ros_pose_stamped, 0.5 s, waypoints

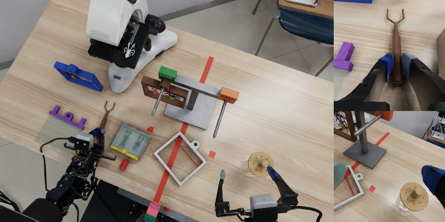R 245 -168 227, 85 42 -32, 48 -87 12, 99. L 222 256 13, 91 11 -40, 12 -99 2, 11. Camera 160 -3 820, 25 10 -96, 38 -93 0
right_pose: {position: {x: 0.2451, y: -0.1680, z: 0.2266}, orientation: {x: -0.777, y: -0.235, z: -0.575, w: 0.097}}
right_gripper: {position: 0.0994}
left_pose: {position: {x: 0.2218, y: 0.2558, z: 0.0133}, orientation: {x: -0.835, y: -0.056, z: -0.547, w: 0.028}}
left_gripper: {position: 0.0110}

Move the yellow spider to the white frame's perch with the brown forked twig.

left_pose: {position: {x: 0.2378, y: 0.1034, z: 0.1305}, orientation: {x: -0.831, y: 0.010, z: -0.556, w: -0.012}}
left_gripper: {position: 0.0000}
